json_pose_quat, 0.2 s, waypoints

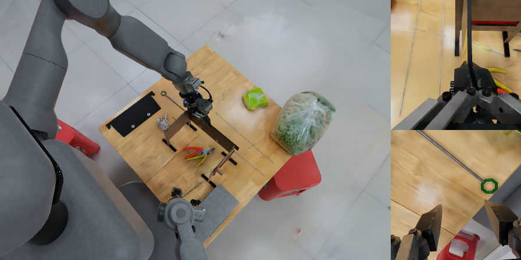R 181 -34 93, 8 29 -95, -79 -57 -24, 52. L 479 66 206, 4 -64 -77, -100 -7 1, 4. Camera 171 -177 1111, 26 28 -93, 73 -68 0
{"right": {"position": [0.181, -0.034, 0.093], "rotation": [0.150, -0.885, 0.440, 0.027], "gripper": 0.052}, "left": {"position": [0.479, 0.066, 0.206], "rotation": [0.234, 0.689, -0.639, 0.248], "gripper": 0.004}}

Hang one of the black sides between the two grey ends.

{"left": {"position": [0.479, 0.066, 0.201], "rotation": [0.233, 0.689, -0.640, 0.248], "gripper": 0.000}}
